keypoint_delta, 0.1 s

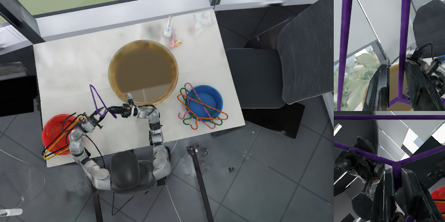R -274 1152 246, -89 -45 -2, -36 69 63, 10. L -282 1088 229, 75 -18 64, 65 43 -63, 17. Camera 1478, 0 98 20, 100 0 0

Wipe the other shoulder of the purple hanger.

R500500498497504508505490495 L502512500498487498504491493
